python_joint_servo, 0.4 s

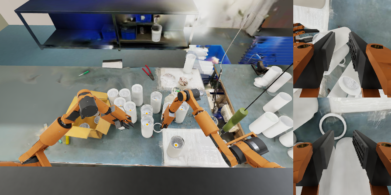R joints 136 -92 -115 -49 27 87 116, 482 -98 104, 3 20 -98, -100 10 -1, 29. L joints -105 -85 139 -113 -27 95 111, 406 95 245, 8 -42 -90, -16 89 -43, 21. Torso joints 150. Base. Camera 58 1 943, 61 0 -79, 1 -100 0
right.servo_j([2.376, -1.609, -2.014, -0.859, 0.471, 1.519, 2.023])
right.gripper.move(0.029)
left.servo_j([-1.837, -1.491, 2.426, -1.969, -0.465, 1.656, 1.941])
left.gripper.move(0.021)
torso.move(0.150)
base.move(0.000, 0.000, 0.000)

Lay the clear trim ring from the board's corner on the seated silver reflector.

right.servo_j([2.367, -1.629, -2.031, -0.696, 0.471, 1.370, 1.977])
right.gripper.move(0.030)
left.servo_j([-1.837, -1.491, 2.426, -1.969, -0.466, 1.656, 1.940])
left.gripper.move(0.022)
